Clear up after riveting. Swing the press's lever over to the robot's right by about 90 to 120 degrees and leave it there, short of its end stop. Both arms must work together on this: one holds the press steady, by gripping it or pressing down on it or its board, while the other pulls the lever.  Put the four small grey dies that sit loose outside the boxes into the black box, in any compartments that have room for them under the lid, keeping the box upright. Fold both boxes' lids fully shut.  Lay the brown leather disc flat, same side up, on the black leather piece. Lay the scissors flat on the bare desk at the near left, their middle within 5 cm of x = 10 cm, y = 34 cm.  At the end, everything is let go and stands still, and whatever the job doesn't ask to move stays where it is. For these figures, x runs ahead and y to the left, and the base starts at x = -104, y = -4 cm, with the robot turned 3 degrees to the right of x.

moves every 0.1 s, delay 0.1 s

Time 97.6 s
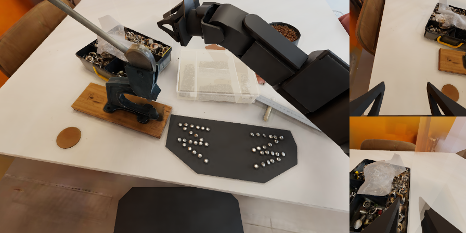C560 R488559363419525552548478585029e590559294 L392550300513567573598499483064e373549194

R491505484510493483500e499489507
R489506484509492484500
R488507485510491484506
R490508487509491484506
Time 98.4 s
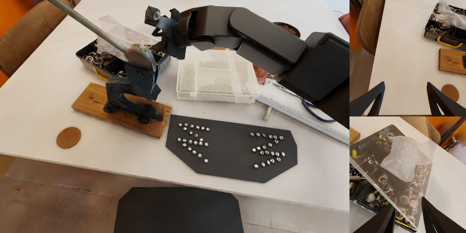C560 R482570352425551543509444582038e588549300 L392550300513567573598499483064e373549194

R498510492505492489500
R506506495503496493500
R512502495502499496500
R515500495502500498500
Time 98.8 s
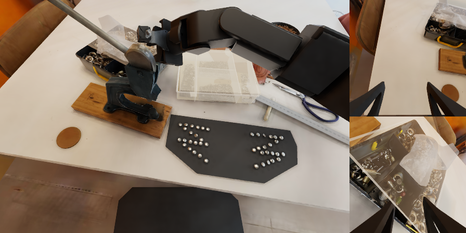C560 R480574347428558538493440580042e587546302 L392550300513567573598499483064e373549194

R515498494
R509499496
R506499496
R507500495
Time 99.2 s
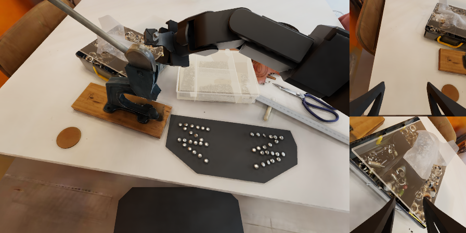C560 R484574346429559538492439579042e590545301 L392550300513567573598499483064e373549194

R510501495
R510501495
R509500495
R507499497
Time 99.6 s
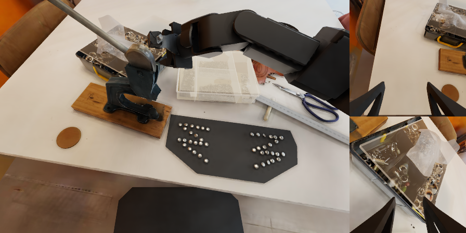C560 R486574344429559538492439579042e593545300 L392550300513567573598499483064e373549194

R505500499
R503500500
R503500499
R503500500
R502500500
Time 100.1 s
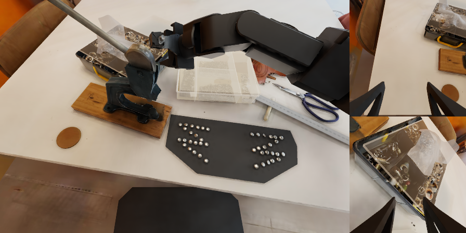C560 R487574344429559539492438578042e594545299 L392550300513567573598499483064e373549194

R502501500
R502501500
R502501500
R502500500
R502500500
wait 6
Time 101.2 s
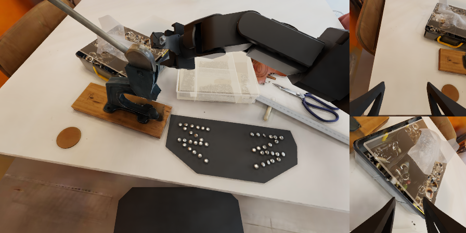C560 R487574344429559539492438578042e594545299 L392550300513567573598499483064e373549194

hold
R505496499499501499500
R510491497
R517482495499502500500
R522478493497503499500
R528481493497505498509
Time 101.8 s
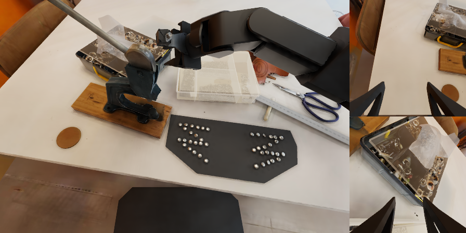C560 R493572341431562538494443582042e598544297 L392550300513567573598499483064e373549194

R532487495496507497509
R535495492494507497506
R521496496497504498500
R521495496497504498506
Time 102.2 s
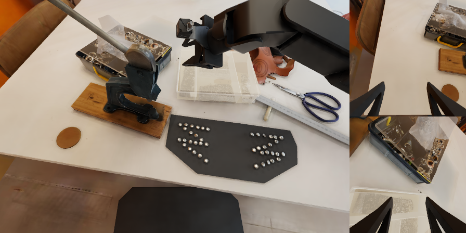C560 R506569339438568540500449586050e608540292 L392550300513567573598499483064e373549194

R526496494494506497506
R535495494495507497500
R524494499498505498500e515497488
R522494497497505498506e513498489
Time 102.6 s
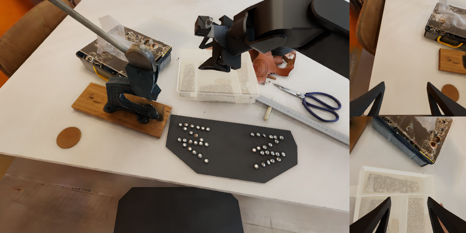C560 R518569337445574540506456590055e615538286 L392550300513567573598499483064e373549194

R524495493494506498506
R535501491493507496500
R524500496496505498500
R522499496497505498506
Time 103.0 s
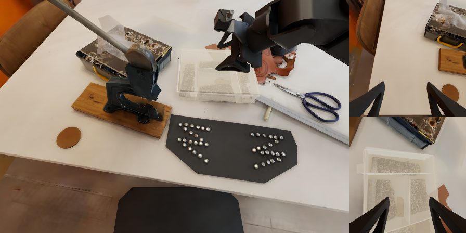C560 R529568334452579538512463592060e621535281 L392550300513567573598499483064e373549194

R526500493494506498506
R536501492493507497500
R525500498496506497500
R521500497497505498506
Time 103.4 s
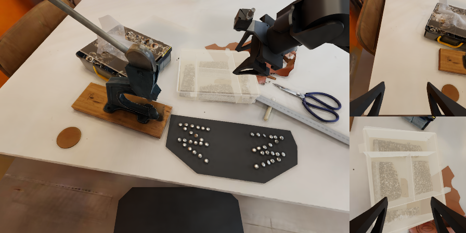C560 R540569332458584536519470593065e627532274 L392550300513567573598499483064e373549194

R524501493494505498506
R537502493493508496500
R525501498496506497500
R523503498496505498506
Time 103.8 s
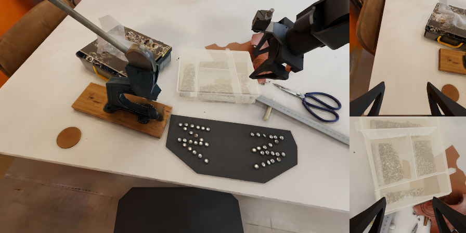C560 R551569329465588532526476594070e631529268 L392550300513567573598499483064e373549194

R527505495494506498506
R538506495493509496500
R527505498495507497500
R524507498494506497506
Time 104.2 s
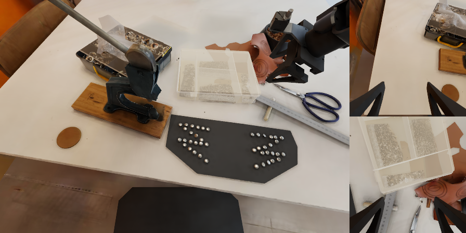C560 R562570326470591529533481592075e635526262 L392550300513567573598499483064e373549194

R529510495492507497506
R538511496492510496500
R528508498495507497500
R525508497495506498506
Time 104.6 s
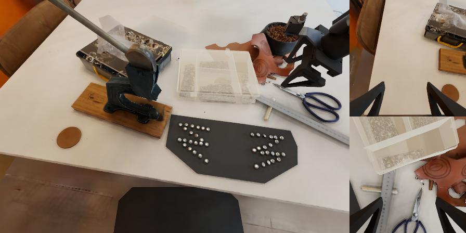C560 R573572324477594524541487590080e637523257 L392550300513567573598499483064e373549194

R530510494493507497506
R540512493491510496500
R528509497494507498500
R525509497494507498506
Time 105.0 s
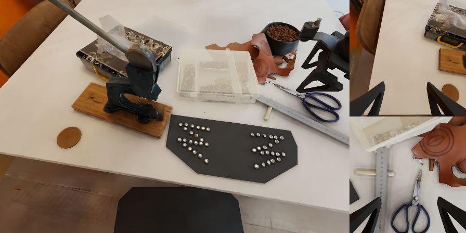C560 R584575322482597518548492587085e639521252 L392550300513567573598499483064e373549194

R528511494493508497506e502490494
R533512494493508496500e503489493
R529505498494507497500
R515506503498505499500
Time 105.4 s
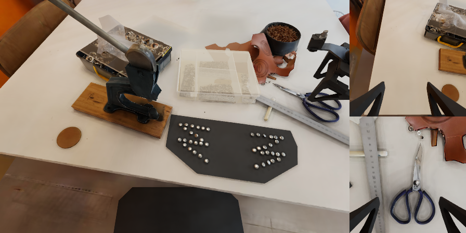C560 R593579318488599510555499584090e640518249 L392550300513567573598499483064e373549194

R507512503
R505515500
R506515499
R506510500
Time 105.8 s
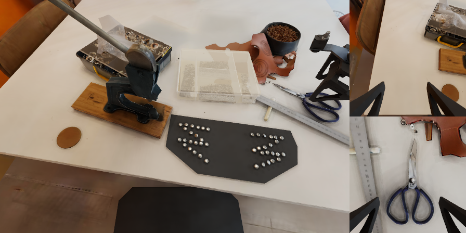C560 R595582319487599510557499582090e640518249 L392550300513567573598499483064e373549194

R505509501
R504510501e499496504
R504512499e499496505
R506507501499501498500
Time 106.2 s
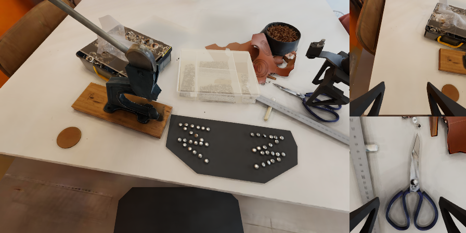C560 R596586318487599508557501582090e640519249 L392550300513567573598499483064e373549194

R506502505
R506503504
R504502503
R504502502
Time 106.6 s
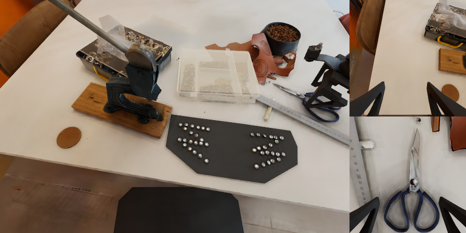C560 R596587318487599508557500582090e640518250 L392550300513567573598499483064e373549194

R503502502
R503502502
R503502502
R503501502
R503501502
R502501502
R502500502
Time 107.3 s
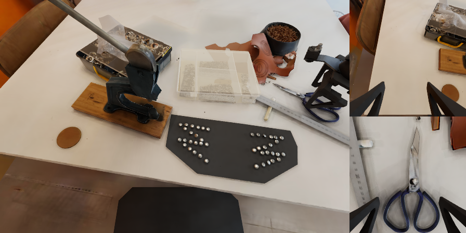C560 R597588318488599508557500582090e640518250 L392550300513567573598499483064e373549194

R502500502
R502500502
R502500502
R502500502
R501500502
R501500502
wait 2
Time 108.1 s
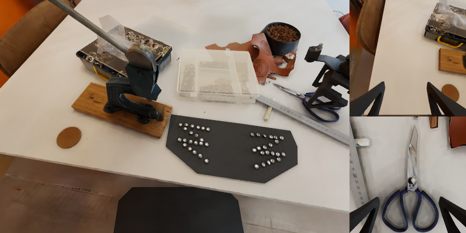C560 R598588318488599508558500581090e640518250 L392550300513567573598499483064e373549194

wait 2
R500502503500501500500
R500505504
R500508503499502500500
R498510502
R498510500
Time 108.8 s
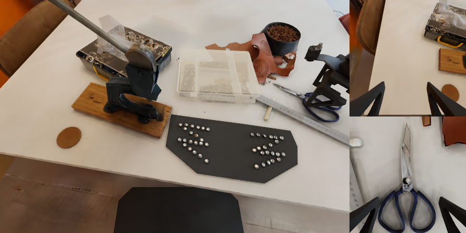C560 R599589320489599509560499580090e640518250 L392550300513567573598499483064e373549194

R498510499
R498511497
R497512497
R497511497
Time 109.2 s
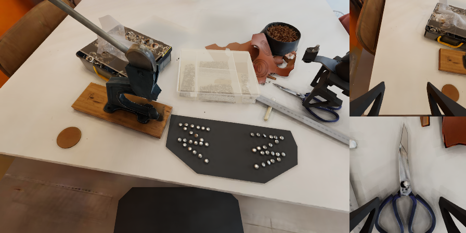C560 R599591320489599510560499580090e640519251 L392550300513567573598499483064e373549194

R497510496
R497508496
R497507497
R497506497499499500492
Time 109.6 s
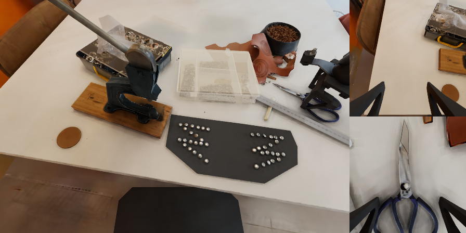C560 R599593320489599509560499580090e639520251 L392550300513567573598499483064e373549194

R497505497499500500492
R497505497499500501485
R496505496499499501485
R497505496498499500485
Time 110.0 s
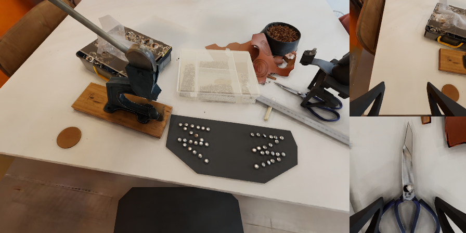C560 R599593320489599510561499580074e639520251 L392550300513567573598499483064e373549194

R498504496498499500485
R498504497499500500485
R498504497499500500492
R498504496499499500492
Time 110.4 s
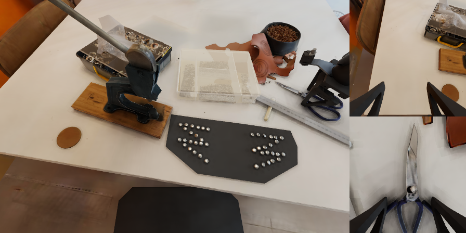C560 R599593320489599510560499580066e639520251 L392550300513567573598499483064e373549194

R498501497499499500492
R499498498
R498486498
R497476498
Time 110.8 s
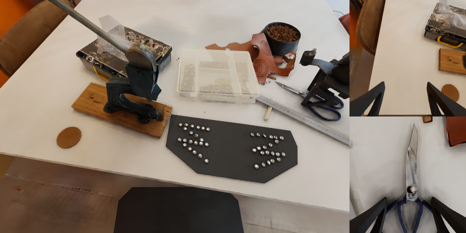C560 R599593320490599509560499580066e640519251 L392550300513567573598499483064e373549194

R496467501
R497460502
R492463487
R486468473502498502490
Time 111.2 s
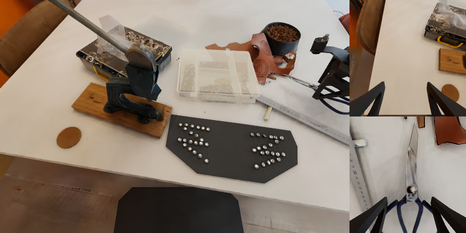C560 R599582319491599508561500579066e640516249 L392550300513567573598499483064e373549194

R485476467500496502490
R486480474501496501490
R487484482501497501490
R489487485
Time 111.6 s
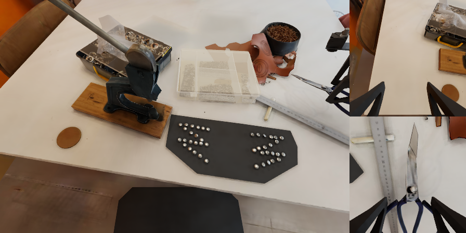C560 R596574309490599507560500580066e642513241 L392550300513567573598499483064e373549194

R493490491
R495492493
R496494496
R496495498e500494498
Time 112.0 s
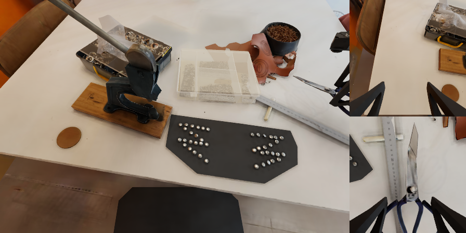C560 R594572306490599507559500581066e643512239 L392550300513567573598499483064e373549194

R496495499e500494499
R497497497
R497500496
R497501495
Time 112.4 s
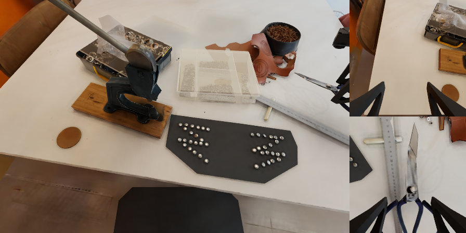C560 R594570307490599509559499581066e643510239 L392550300513567573598499483064e373549194

R497501495
R497500495
R497501495
R498500497
R498500497
R498500497
R498500497
R498500497
R498500497
R499500498
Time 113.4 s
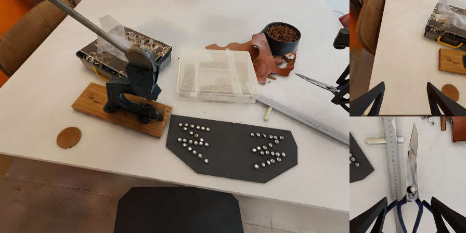C560 R594570306489599509558499581066e643510239 L392550300513567573598499483064e373549194

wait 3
B498505502
B495509504
B492513506
B490516507
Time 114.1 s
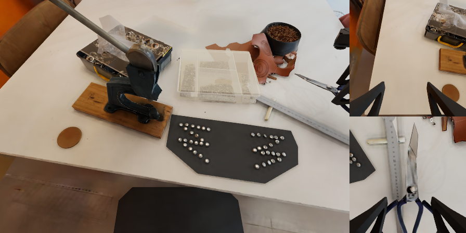C560 R593570306489599508558500581066e642510238 L391550300513567573598499483064e373549193

B488517507
B488517507
B488517507
B488517507
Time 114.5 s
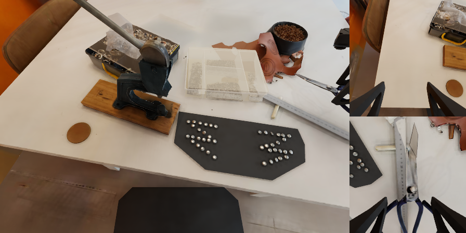C560 R597571310489599508558500581066e646512242 L395552303513567573599499483064e377551197

B488517507
B488517507
B488517507
B488517508
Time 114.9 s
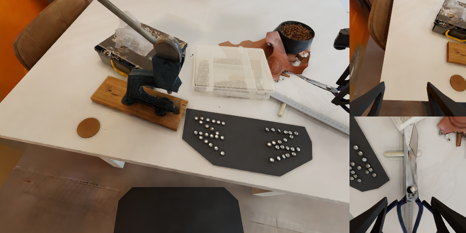C560 R595574306489599508558500581066e644514239 L393554300513567573598499483064e375553194

B488517507
B488517507
B488517507
B488517507
